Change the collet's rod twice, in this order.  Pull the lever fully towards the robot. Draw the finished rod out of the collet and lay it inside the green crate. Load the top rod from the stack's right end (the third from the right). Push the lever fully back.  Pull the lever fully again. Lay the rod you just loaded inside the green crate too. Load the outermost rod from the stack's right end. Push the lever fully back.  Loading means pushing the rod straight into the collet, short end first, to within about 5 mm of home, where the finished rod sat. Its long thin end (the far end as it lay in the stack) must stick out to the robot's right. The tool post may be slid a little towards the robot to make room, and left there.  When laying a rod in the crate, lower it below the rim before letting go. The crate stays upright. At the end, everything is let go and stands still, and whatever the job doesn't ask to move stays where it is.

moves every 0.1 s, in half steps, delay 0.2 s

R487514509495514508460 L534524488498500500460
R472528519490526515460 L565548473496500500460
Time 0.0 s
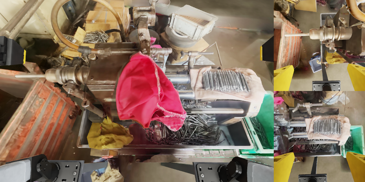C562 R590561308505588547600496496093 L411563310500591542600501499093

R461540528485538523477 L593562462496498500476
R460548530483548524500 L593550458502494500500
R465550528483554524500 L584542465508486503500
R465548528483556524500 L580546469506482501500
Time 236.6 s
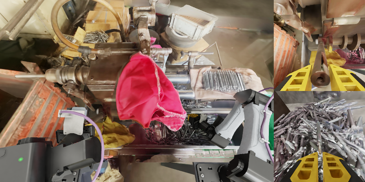C562 R582701314456548576590521539004 L452615279498575567600506497026

R495482511510494501500
R494482513510494501500
R495484511510496501500
R497484512510496499500
R497484512510496499500
R497486512510496501500
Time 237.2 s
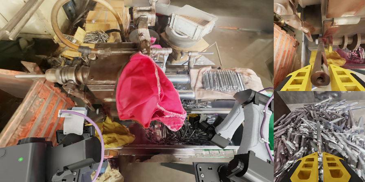C562 R582700314456548576590521539004 L452615279498575567600506497026

R497486512508496501500
R497486510508496501500
R497486510508496501500
R497488510508496501500
R497488510508496501500
R497488510508496501500
R497488510508496501500
R495488508508496501500
R497488508506498499500
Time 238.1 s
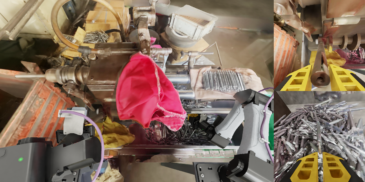C562 R582700314455547576589520540004 L452615279498575567600506497026

R497492506
R498494504
R500494502
R500494502
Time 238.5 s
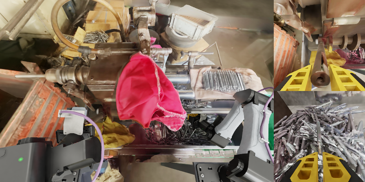C562 R581699315454545577589520541004 L452615279498575567600506497026

R500496502
R500496502
R500496502
R500496502
R500496502
R500496502
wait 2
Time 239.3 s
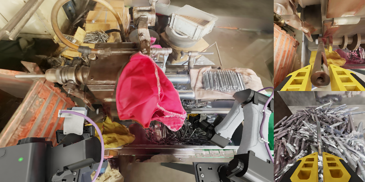C562 R581699315454545577589519542004 L452615279498575567600506497026

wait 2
R508508497496504496500
R514514498495508493500
R516516498493510491500
R518520498491512491500
R516524498491512489500
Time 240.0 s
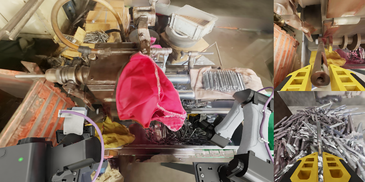C562 R581699315455545577589519541004 L452615279498575567600506497026

R510522497493508491500
R504522496493506493500
R502518496494504495500
R500516496496502496500
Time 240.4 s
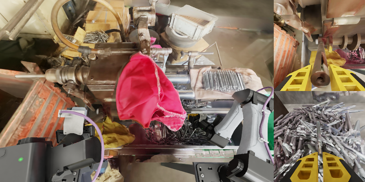C562 R582700315458548577591517539004 L452615279498575567600506497026

R498512498498500498500
R498508498498500500500
R500506500
R502506500
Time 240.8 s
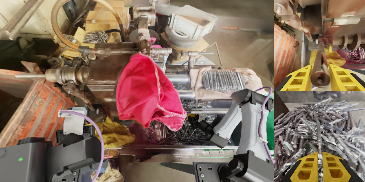C562 R581701315457548576590518539004 L452615279498575567600506497026

R502506500
R502506500
R502506500
R502506500
R502506500
R502506500
R502506498
R502504498
R502504498
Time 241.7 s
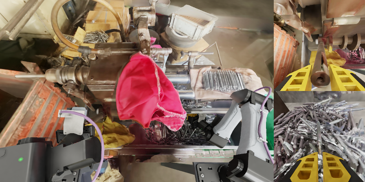C562 R581701315457548576590517540004 L452615279498575567600506497026

R502504498
R502504498
R502504498
R500504498
R500504498
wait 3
R502504496
R503508494496502498500
R501510492
R499512492
R493510487494500499500
R488508485494500499500
R486502482492498501500
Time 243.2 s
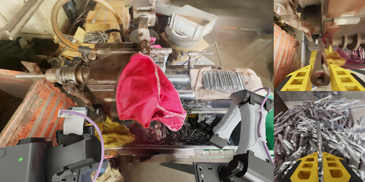C562 R580703314458550576590518539004 L452615279498575567600506497026

R482502478492498503500
R481500474492498503500
R481500474492498503500
R483500476492498503500
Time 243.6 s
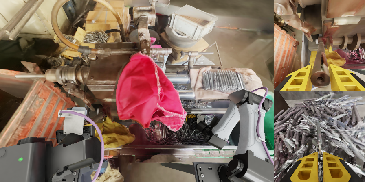C562 R579703312457551574590519539004 L452615279498575567600506497026

R483500476492498503500
R481500474492496503500
R481500476492498503500
R483500476492498503500
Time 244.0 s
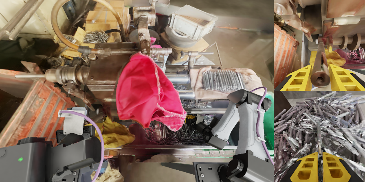C562 R577703311456552573589520540004 L452615279498575567600506497026

R481500476492496503500
R484500478492498503500
R488500481494498503500
R490500483494500501500
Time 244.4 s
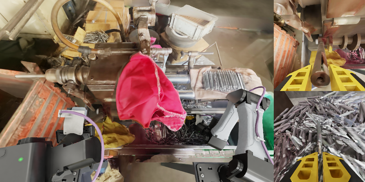C562 R576703310454552572589521541004 L452615279498575567600506497026

R492502483494500501500
R492502483494500501500
R492502485494500501500
R492500485494500501500
R492502483494500501500
R494500483494500501500
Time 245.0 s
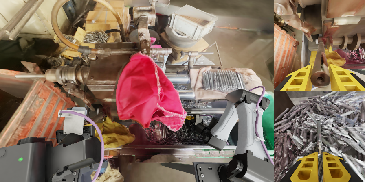C562 R575703310454552572589521541004 L452615279498575567600506497026

R494500483494500501500
R494502483494500501500
R494502485494500501500
R494500485494500501500
R491502477492500503500
R485502470489500505500
R484502466487500505500
R482502464485498506500
R481502468487498507500
R480502464485498506500
R480502462485498506500
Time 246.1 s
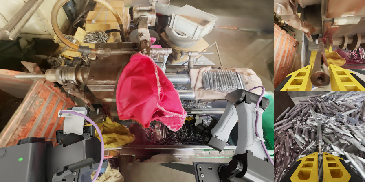C562 R575703308454553571589522541004 L452615279498575567600506497026

R480502464485498506500
R478502461485498506500
R480500466487498507500
R485500472489498505500
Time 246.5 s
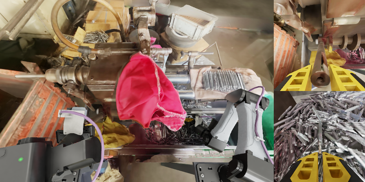C562 R573703306453555569588525540004 L452615279498575567600506497026

R489500477492498503500
R490500481494500503500
R490500483494500503500
R490500483494498503500
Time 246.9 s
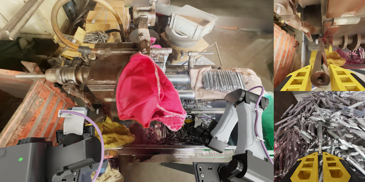C562 R572703304452556568588527540004 L452615279498575567600506497026

R492498485494498501500
R494498485
R494498485494500503500
R494498485494500503500
R494498485494500501500
R494498485
R494498485
R494498485
R494498485
R494498485
R502498486503494490504
R511498489512488479500
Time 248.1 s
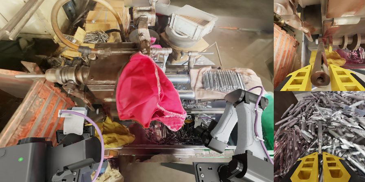C562 R572703303452556568588527540004 L452615279498575567600506497026

R521498494519484472500
R523498494522482468500
R525498493522482466500
R523498492522482466500
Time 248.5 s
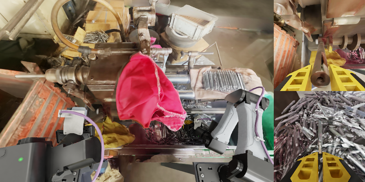C562 R573703302453557568587518545004 L452615279498575567600506497026

R527498495522484466500
R529498495520486468500
R536500506522488468500
R543502515522490468500
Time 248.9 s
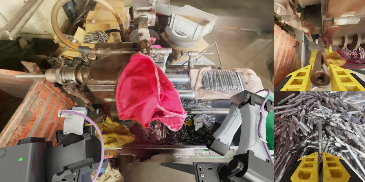C562 R576703302457557570585500552004 L452615279498575567600506497026

R542502523521492472500
R543504529521494474500
R528502533519490478500
R518502536516488482500
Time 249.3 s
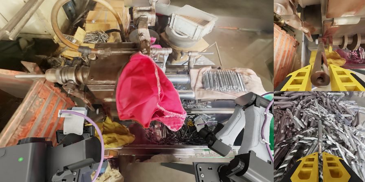C562 R582704303462555574582483555004 L452615279498575567600506497026

R508502537516488486500
R504502541515488488500
R496500540513486489500
R492500537513486491500
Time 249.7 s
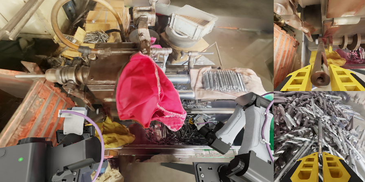C562 R584704308462553576578474557004 L452615279498575567600506497026

R497500528511490493500
R497498524509492493500
R496498522509492495500
R492498521509490495500
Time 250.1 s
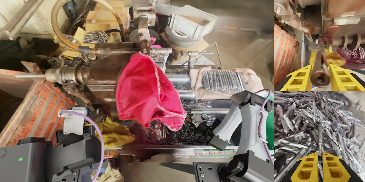C562 R582705311459551576574470560004 L452615279498575567600506497026

R498498522509492495500
R496498518507492495500
R494498517507492495500
R492498517507492495500
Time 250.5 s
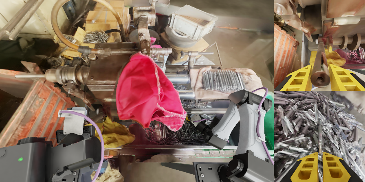C562 R580705312457550575572469562004 L452615279498575567600506497026

R494498519507492495500
R500498516506494497500
R500498514506496497500
R503498512506496499500
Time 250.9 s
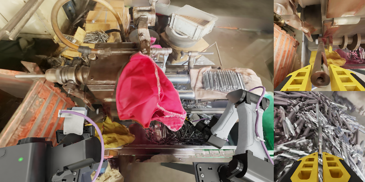C562 R579705313456550574570467564004 L452615279498575567600506497026

R503496512506496499500
R503496512506496499500
R501498510504496498500
R501498510504496498500
R501498510504496498500
R501496510504496498500
R503496510504496498500
R503496510
R503496510
R503496510
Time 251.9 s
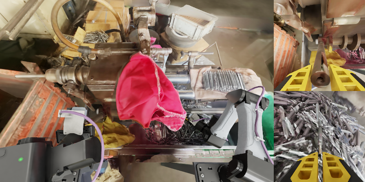C562 R579705314456550574569467564004 L452615279498575567600506497026

R503496510
R501496510
R501496508
R501494506
R501494506
R494494495497502508500
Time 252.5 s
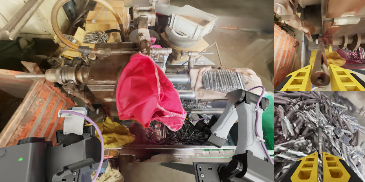C562 R579705314456550574569466564004 L452615279498575567600506497026

R488494483488508517500
R486494478486508519500
R487492476486508521500
R485494474486508519500
R483494472484508518500
R481494470484506518500
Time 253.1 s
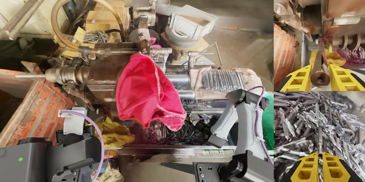C562 R578705313456551574573472563004 L452615279498575567600506497026

R479494468484506518500
R479496468484504516500
R478498465482504516500
R476498465482502516500
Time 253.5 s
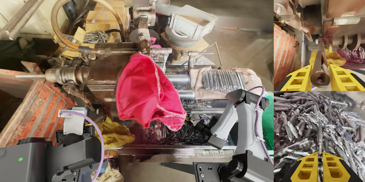C562 R577704312456551574576478561004 L452615279498575567600506497026

R476498465482502516500
R474500465482500514500
R472500463482500514500
R475500467485500512500
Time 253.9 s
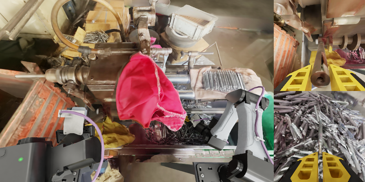C562 R576704309455552572578483561004 L452615279498575567600506497026

R483500476487500511500
R491498487493502507500
R493496491495502508500
R495494493495502506500
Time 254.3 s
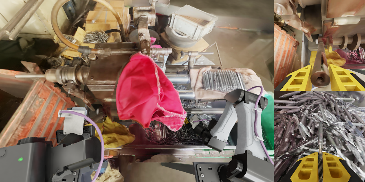C562 R574704306453554569577488562004 L452615279498575567600506497026

R495494493495502506500
R495494493495502506500
R495494493497502506500
R495494493497502506500
R495494493497502506500
R495494493497502506500
R495494493497502506500
R495494493
R494494495
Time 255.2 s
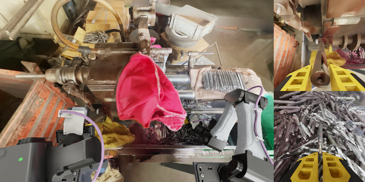C562 R573704306453555569578490562004 L452615279498575567600506497026

R498494500
R500496502
R500496502
R500496504
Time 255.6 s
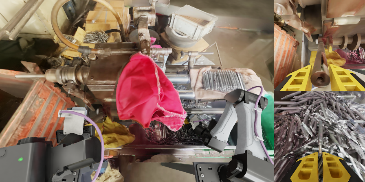C562 R573704305452555568579492561004 L452615279498575567600506497026

R500496504
R500496502
R500496504
R500496502
R500496502
R500496504
R514472534515498494500
R529450566525498491500
R539442563533494477500
R544438553538490468500
R545450529537488460500
R546462517535486456500
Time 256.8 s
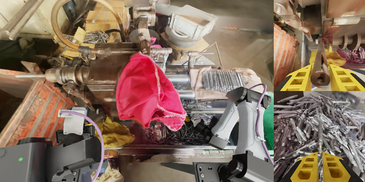C562 R575700310454553571578486561004 L452615279498575567600506497026

R555470516536486452500
R560470521536486448500
R558482521536484448500
R550496518534482447500
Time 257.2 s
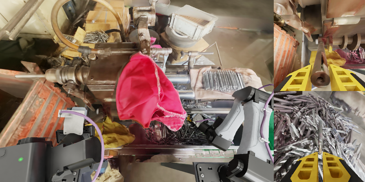C562 R581697310459552575571467562004 L452615279498575567600506497026

R540508523532480449500
R533516528531478453500
R515516530527478461500
R499514528521478470500
